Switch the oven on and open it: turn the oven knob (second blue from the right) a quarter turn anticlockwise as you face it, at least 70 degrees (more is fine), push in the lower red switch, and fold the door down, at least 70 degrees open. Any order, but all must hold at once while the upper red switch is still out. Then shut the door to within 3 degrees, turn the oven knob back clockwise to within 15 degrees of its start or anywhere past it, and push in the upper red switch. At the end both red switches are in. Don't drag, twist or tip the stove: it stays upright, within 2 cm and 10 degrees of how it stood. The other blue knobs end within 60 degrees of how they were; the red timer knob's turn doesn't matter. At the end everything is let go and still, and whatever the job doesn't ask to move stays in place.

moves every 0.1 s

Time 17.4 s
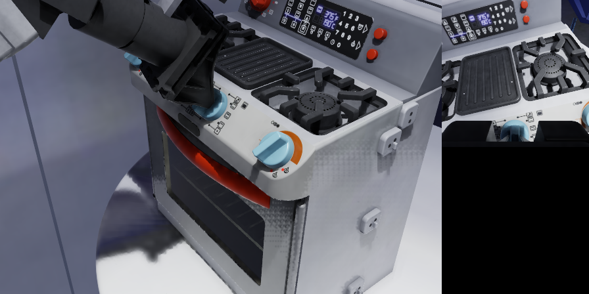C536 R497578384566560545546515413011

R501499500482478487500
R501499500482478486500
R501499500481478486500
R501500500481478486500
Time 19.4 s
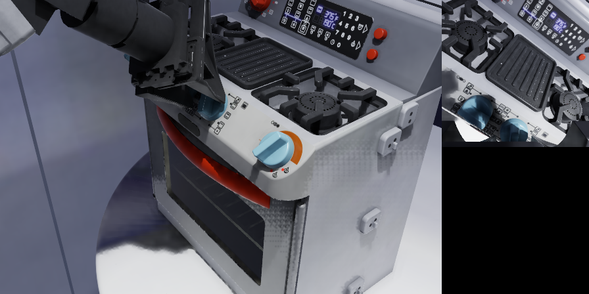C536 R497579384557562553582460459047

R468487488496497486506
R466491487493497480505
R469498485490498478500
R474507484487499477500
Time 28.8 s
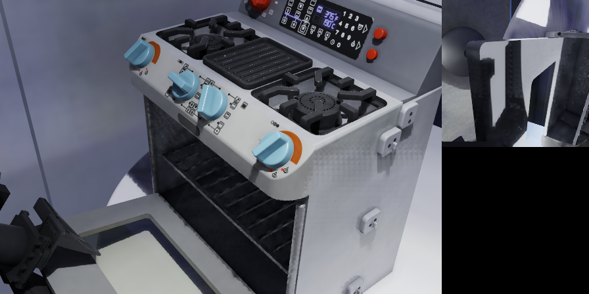C536 R451648374560568543553426543074

R501495503503501499500
R501495503503501499500
R501494503504501499500
R501495503503500499500
R501495502
R501495502
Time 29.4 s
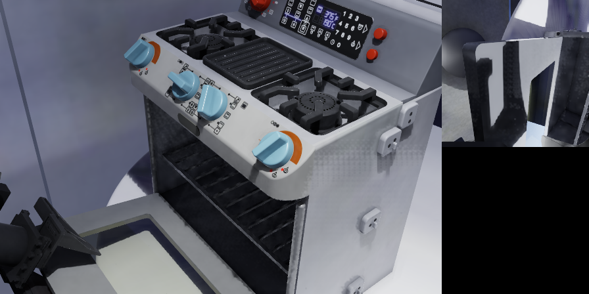C536 R451648374560568543553426542074

R501496502
R501496501
R501496501
R501497499
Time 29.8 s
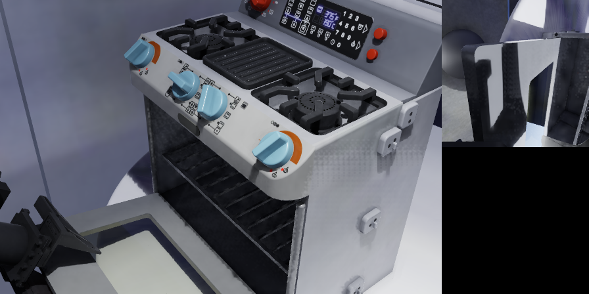C536 R451648375560567544553426541075

R501497499
R501498499
hold
hold
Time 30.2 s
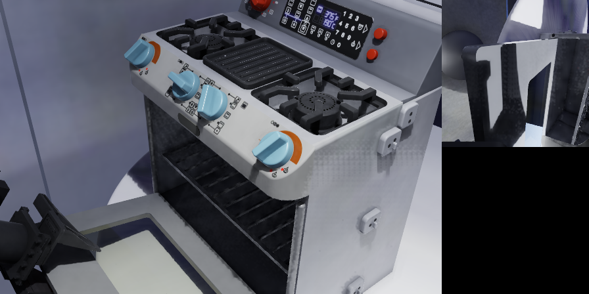C536 R451647375560566545553425540075

hold
hold
hold
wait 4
R501493498501501497500
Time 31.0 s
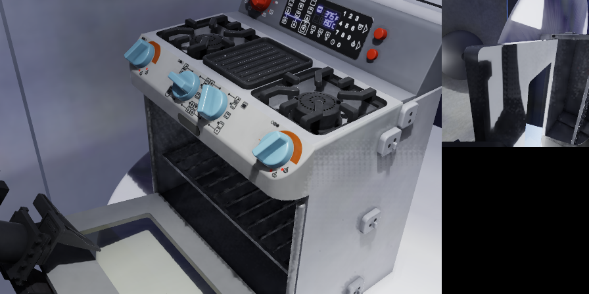C536 R451647375560566545552425540075

R501486498503501495500
R502470498507501489500
R503459499509501483500
R507449500510502479500
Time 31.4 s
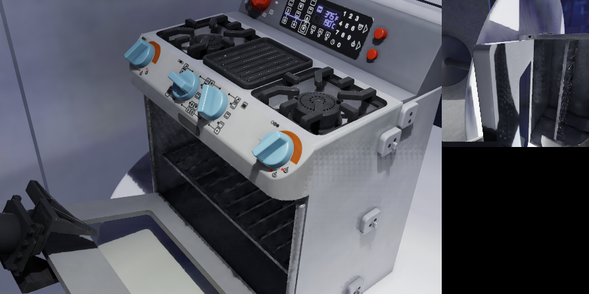C536 R452636376566553553544415530075

R508447501508502479500
R512450503507502479500
R514453506506501480500
R518457509504501480500
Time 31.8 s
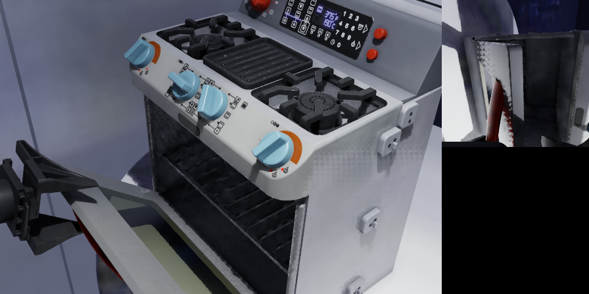C536 R457616380577525559523403510075

R521460512503500481500
R526466516503501481500
R530473522501500482500
R532479527501499482500
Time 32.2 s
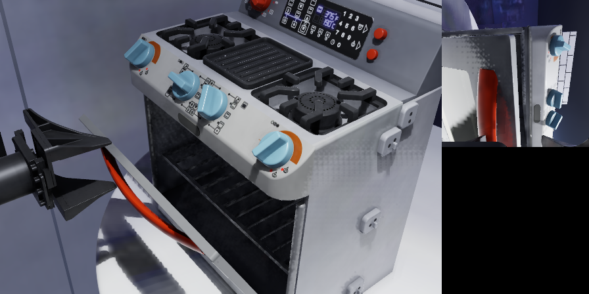C536 R466601384582497558501400494075

R532483531502498483500
R521494527498497489500
R519500529498496489500
R521500531503496486500
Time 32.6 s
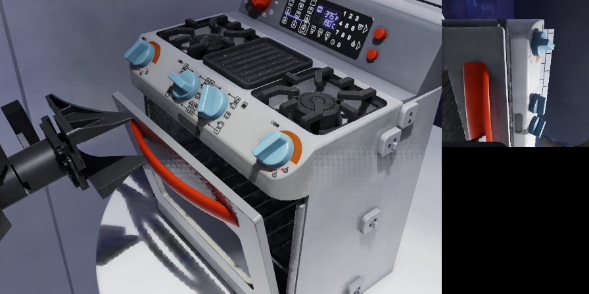C536 R475594388581478554483403485075

R525502534501495490500
R524507535496495496500
R515507529496494499500
R509509525496494501500
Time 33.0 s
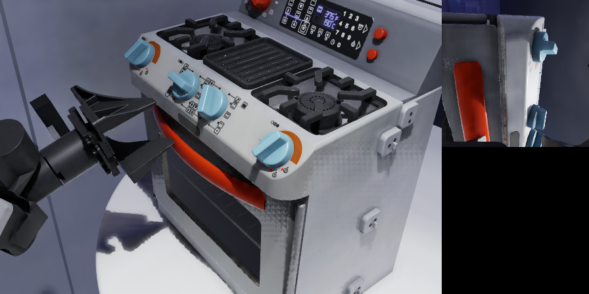C536 R482592393580470552476405482075

R505513522496494502500
R503514520496494502500
R492514513497494504486
R481514505497494506486
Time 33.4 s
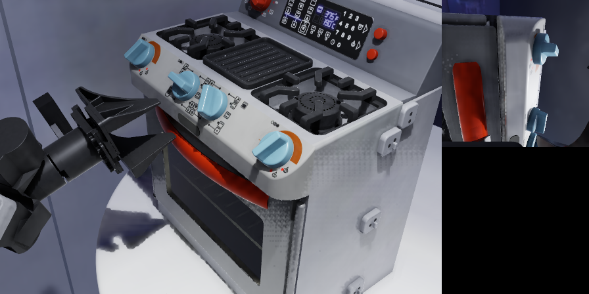C536 R482592394579470553475405484060

R480510499500495513474
R481503495504496520479
R484496493510497525487
R486494490513498526508
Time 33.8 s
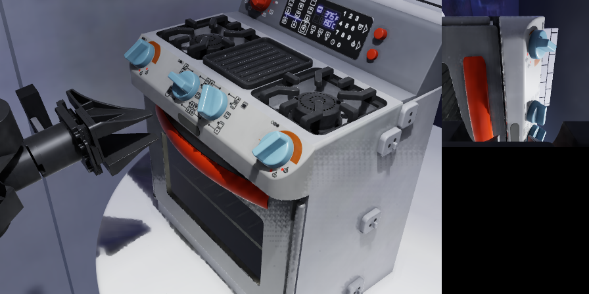C536 R478592390583488555493401489037

R489490492516498527500
R491483494518499527500
R493477495520499527500
R496474494521500526500
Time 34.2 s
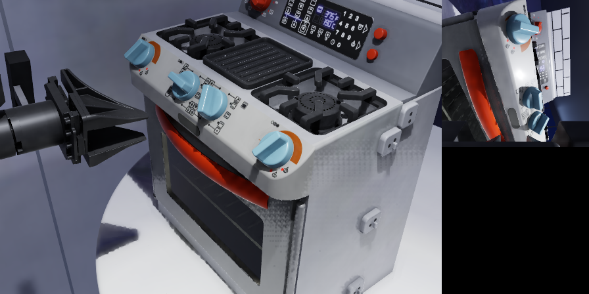C536 R477587384585509552519403485035

R500473495521500526500
R504474494520500527500
R504474497520499528500
R503475500520498528500
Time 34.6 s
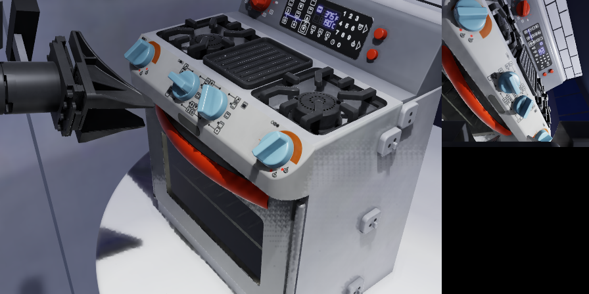C536 R480577377584525548542413473035

R505480505520497528500
R509491511517496529500
R512506518514495529500
R511513523513495528500
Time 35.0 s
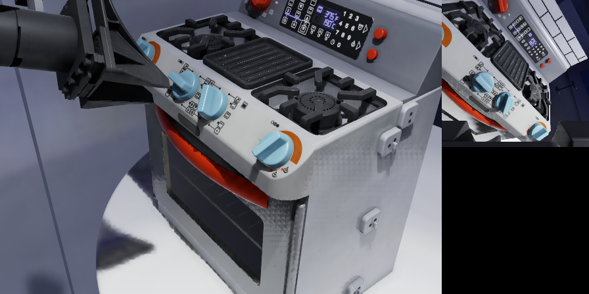C536 R484569373579537550557427463035

R508515523511495524500
R505514522510495521500
R503513520508496518500
R502513518507496517500
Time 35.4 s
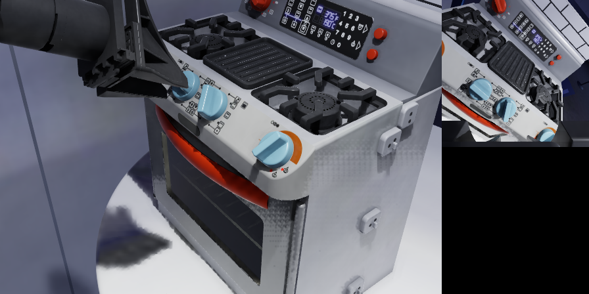C536 R489569375570546554570442459035

R502514517506497516500
R503515516506497516500
R503515515505498516500
R501515514504498513500
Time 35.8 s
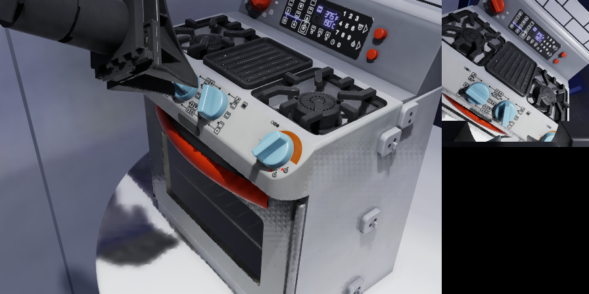C536 R491569376566551555575450457035

R498515514504498510500
R495515513503498509500
R495515512502498509500
R496515511501498508500
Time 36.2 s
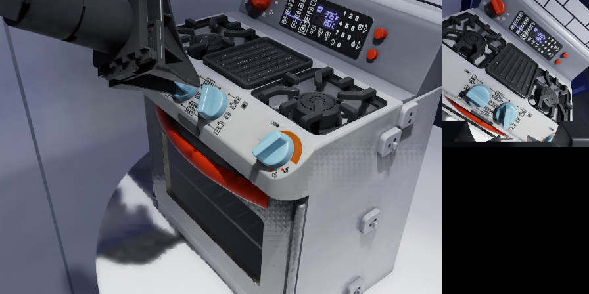C536 R491569377565551557576452457035

R496514511501498508500
R497513509501499507500
R498509506501499504500
R498503504
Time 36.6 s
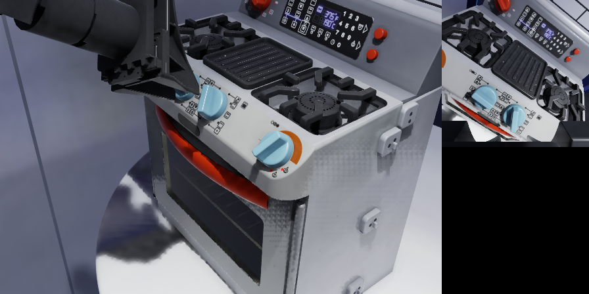C536 R491573379561555557579457457035

R498500501
R498500501
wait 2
R509506507501504504500
R518512514502508509500
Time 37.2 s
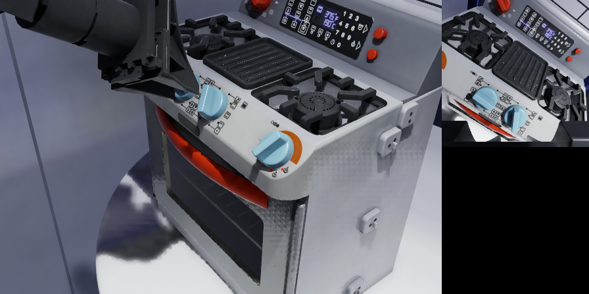C536 R491573379560555558580458456035

R521515516502507508500
R520518514500505507500
R511511506499503503472
R507500502501502500472
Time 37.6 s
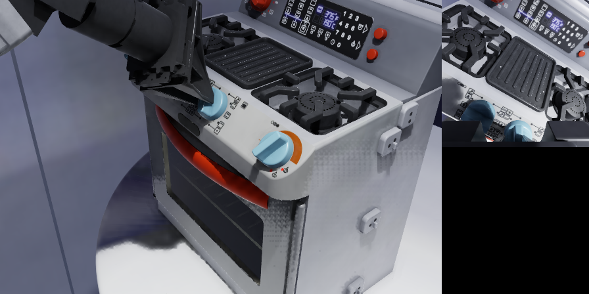C536 R497579385558561554581465452017

R503497499501502499486
R500498500
hold
R500498500
R501498499505506503504
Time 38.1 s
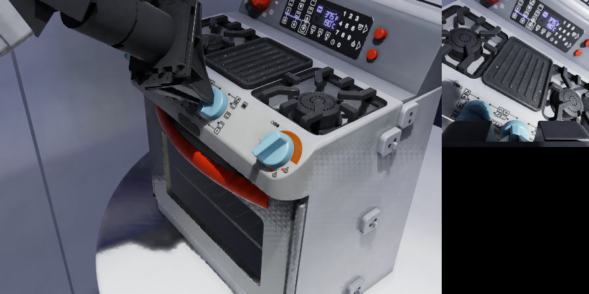C536 R497578385559560554580465452011

R501498500510512506500
R500498500514517509500
R500498500517519511500
R501498499518521511500
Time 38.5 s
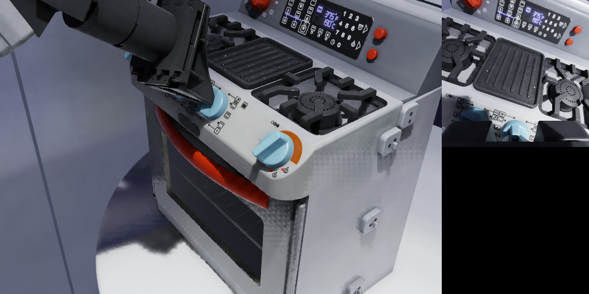C536 R497578385562560552574479436011

R500498500518521512500
R500499500518521512500
R500498500518521512500
R500498500518521512500
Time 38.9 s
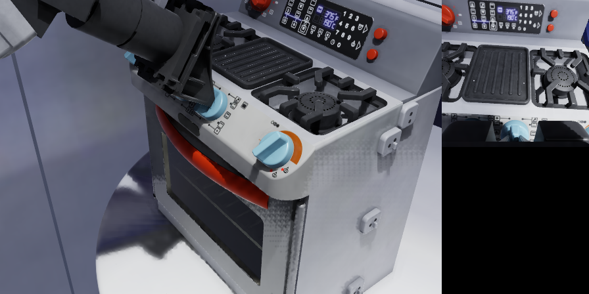C536 R497578384565559548560499420011

R500498500518522511500
R500498500518522511500
R500499500519522512500
R500499500519521512500
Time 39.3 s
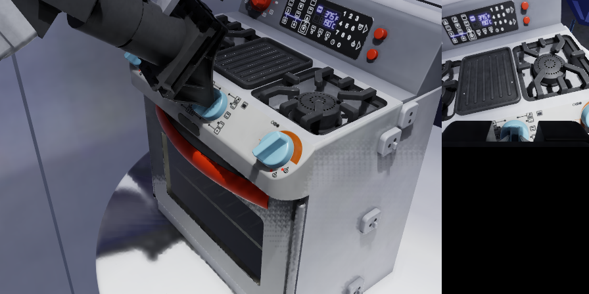C536 R497578384568560543541518411011

R499499500519521512500
R499499500519521512500
R499499500519522512500
R499499500519522512500
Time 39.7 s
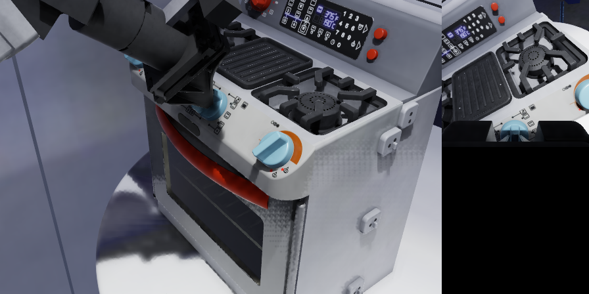C536 R497578384569561539519538409011

R499499500519522511500
R499499500518521511500
R499500500518521512500
R499499500519521512500
